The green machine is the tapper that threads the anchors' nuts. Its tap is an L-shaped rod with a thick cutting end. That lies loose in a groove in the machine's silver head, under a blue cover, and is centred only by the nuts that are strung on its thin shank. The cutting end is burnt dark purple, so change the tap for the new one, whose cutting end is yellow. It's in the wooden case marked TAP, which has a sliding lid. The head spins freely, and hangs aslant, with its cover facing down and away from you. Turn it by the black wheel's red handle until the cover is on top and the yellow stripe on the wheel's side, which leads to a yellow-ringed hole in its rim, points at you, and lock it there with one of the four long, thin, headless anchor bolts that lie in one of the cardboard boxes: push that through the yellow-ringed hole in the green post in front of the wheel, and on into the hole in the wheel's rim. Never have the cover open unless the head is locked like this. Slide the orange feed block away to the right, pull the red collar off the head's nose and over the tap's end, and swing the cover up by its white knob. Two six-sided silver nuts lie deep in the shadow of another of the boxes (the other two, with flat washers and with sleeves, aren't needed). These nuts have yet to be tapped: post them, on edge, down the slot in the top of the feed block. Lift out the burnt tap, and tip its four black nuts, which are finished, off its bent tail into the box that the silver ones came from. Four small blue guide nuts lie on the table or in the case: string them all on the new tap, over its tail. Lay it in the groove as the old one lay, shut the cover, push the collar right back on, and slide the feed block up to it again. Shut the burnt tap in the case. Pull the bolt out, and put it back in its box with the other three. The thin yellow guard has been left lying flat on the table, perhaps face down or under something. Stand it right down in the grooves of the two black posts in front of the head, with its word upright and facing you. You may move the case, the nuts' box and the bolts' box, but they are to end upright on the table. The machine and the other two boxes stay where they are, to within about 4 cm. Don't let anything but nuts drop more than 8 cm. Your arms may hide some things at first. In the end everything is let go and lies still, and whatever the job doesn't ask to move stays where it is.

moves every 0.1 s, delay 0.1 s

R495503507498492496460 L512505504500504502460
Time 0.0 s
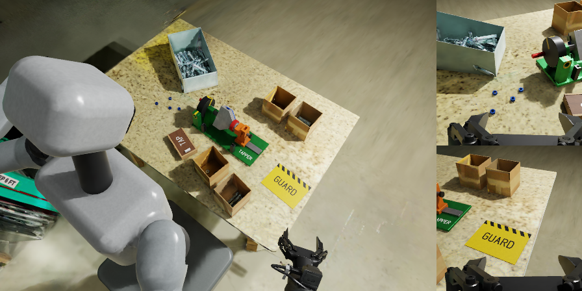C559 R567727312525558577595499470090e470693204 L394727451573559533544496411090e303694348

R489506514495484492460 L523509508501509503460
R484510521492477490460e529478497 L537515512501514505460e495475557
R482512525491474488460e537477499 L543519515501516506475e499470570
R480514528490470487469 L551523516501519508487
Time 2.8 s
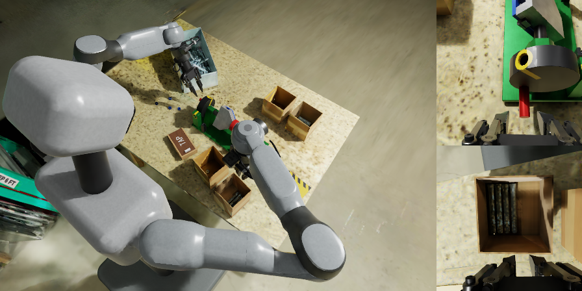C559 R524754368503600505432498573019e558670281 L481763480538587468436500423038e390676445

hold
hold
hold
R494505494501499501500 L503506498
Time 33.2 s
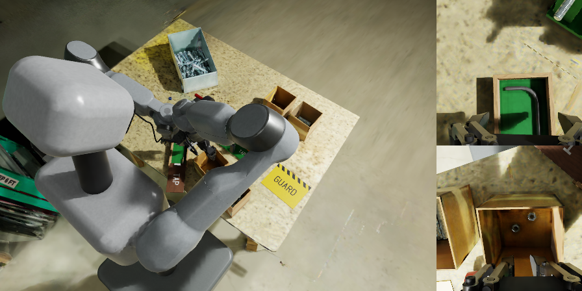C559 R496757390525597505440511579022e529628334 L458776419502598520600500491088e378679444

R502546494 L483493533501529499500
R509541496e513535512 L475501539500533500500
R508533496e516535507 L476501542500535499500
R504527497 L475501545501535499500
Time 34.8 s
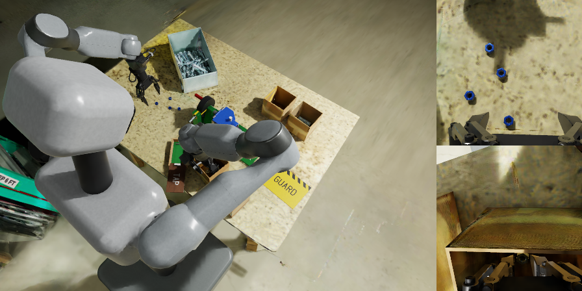C559 R500785388526596504439514578022e538655342 L424774481521596483444498417088e366647437

L487501528501518499500
Re506510496 L494500516501510500500
Re506509496 L498500507
R498501499
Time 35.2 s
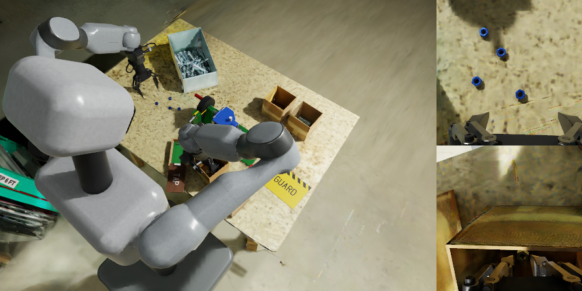C559 R500785388527596504439514578022e539656341 L420774490518596480428499431088e371652440

hold
hold
hold
R500500500500500500477
R500500500500500500477
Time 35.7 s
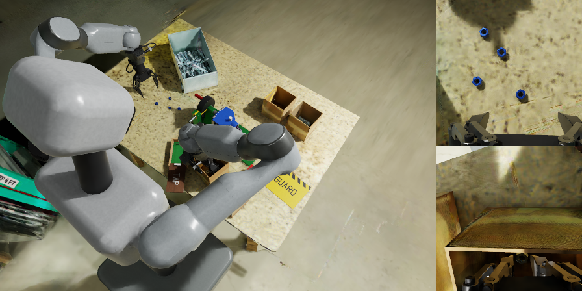C559 R500785388526596504439514578018e539657341 L420774490518596480428499431088e371651440

R500500500500500500486
R500500500500500500486
R500500500500500500486
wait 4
R498492499
R496483499
R494477501
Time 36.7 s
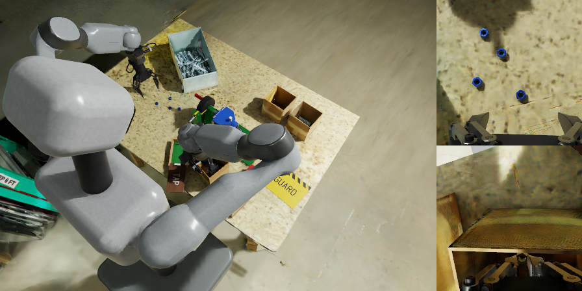C559 R499783387526596503439514578014e539656341 L420774490518596480427499431088e371651440

R494476501
R492470500
R491465500
R489458502
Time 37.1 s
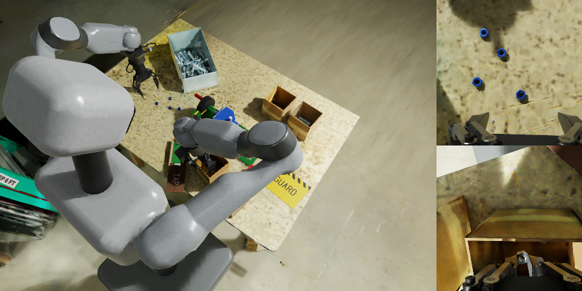C559 R497773387526596503439514578014e539650338 L420774490518596480427499431088e371651440

R488454501
R496456504502505505490e500469477
R505462506504510510490e508474465
R524475511506519515490
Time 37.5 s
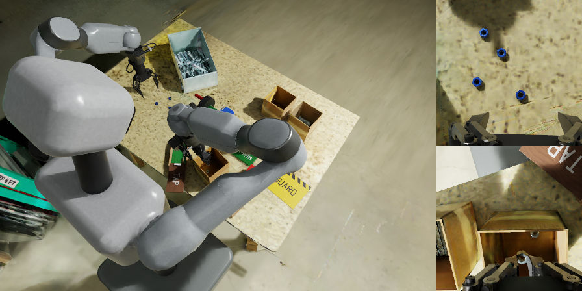C559 R493757386521598503442511581014e540642331 L420774490518596480427499431088e371651440

R534488512507524520490
R543496514506528524490
R547500513505530525490
R553501516505530526490
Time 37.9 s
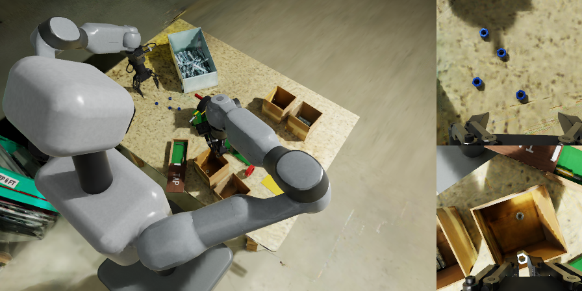C559 R504752392494600508470491595014e550647310 L420774490518596480427499431088e371651440

R554502517504529526490
R558501520504530526490
R559500521503529526490
R560499520503528526490
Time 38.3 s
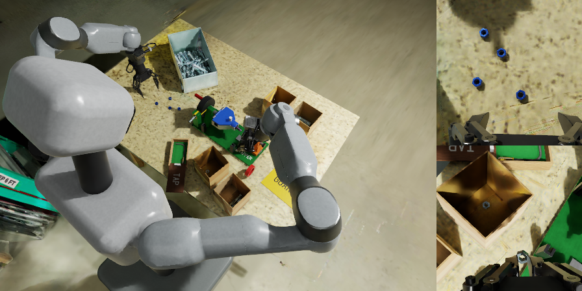C559 R524751400463590521514483597014e556660295 L420774490518596480427499431088e371651440

R559499520503527526490
R553500518502525525490
R548502516502523524490
R535502512502516518490
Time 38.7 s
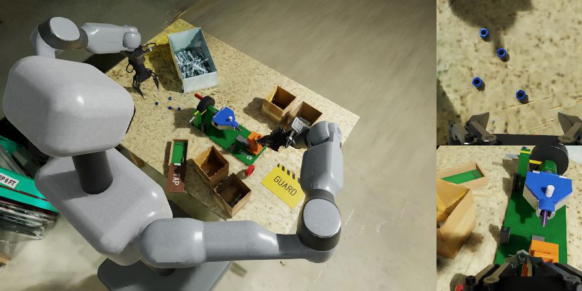C559 R544749408443571542553492585014e558670293 L420774490518596480427499431088e371651440

R524504508501511512490
R510501506501505506490
R503501502
R499500502
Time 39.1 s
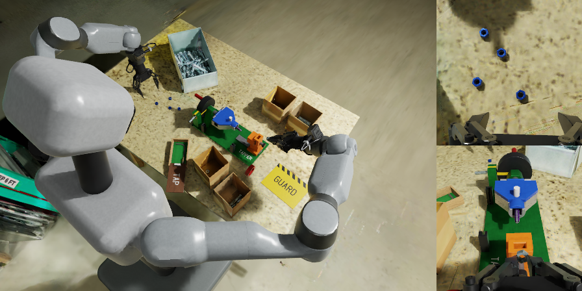C559 R553749410440562551564500577014e558676294 L420774490518596480427499431088e371651440

R499499502
R499499502
R499499502
hold
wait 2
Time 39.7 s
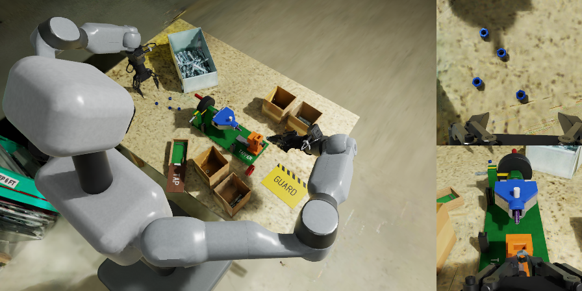C559 R552749411440562551564500577014e558677295 L420774490518596480427499431088e371651440

hold
R496502503504500505490
R492504506508499510490
R489511507511498516490
R487513510514497519490
R488517509511498517490
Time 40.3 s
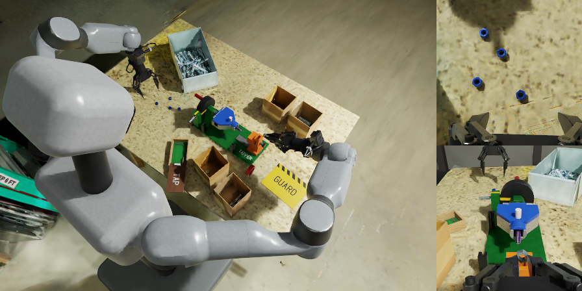C559 R549748414429542557562499578014e557684298 L420774490518596480427499431088e371651440

R488517509509499514490
R490513508505499507490
R492514506
R496508503
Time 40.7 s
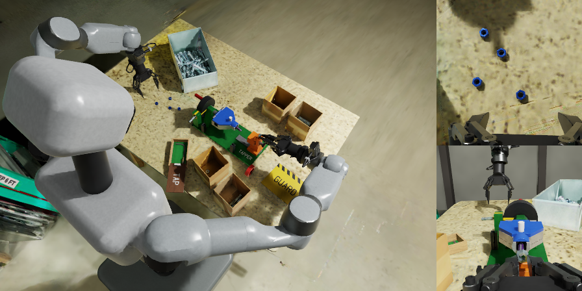C559 R545753417423524559561500580014e554697306 L420774490518596480427499431088e371651440

R499508501
R500505500
R499502500
hold
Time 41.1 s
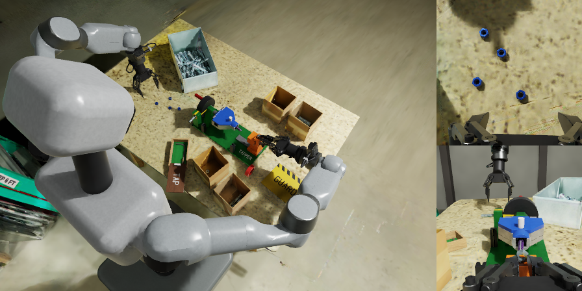C559 R544756418423525559560500580014e554698307 L420774490518596480427499431088e371651440

hold
R499500500500500501514
R499500500500500501509
R500501500500500500507
hold
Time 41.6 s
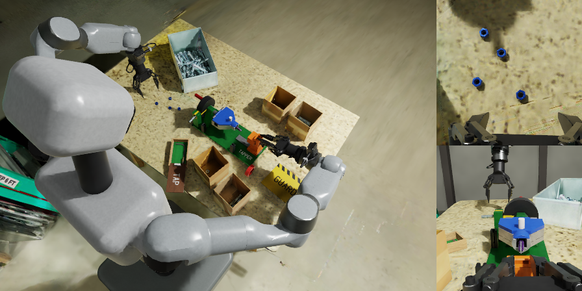C559 R544755418423524559560500580022e554698307 L420774490518596480427499431088e371651440

hold
hold
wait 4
R507491494
R513482489
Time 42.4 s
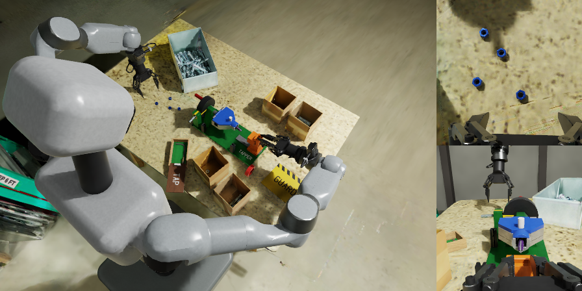C559 R544755417423524558560500580022e554697307 L420774490518596480427499431088e371651440

R511480488503499490500
R502484490506497481500
R488488493509495474500
R480494495510495470500
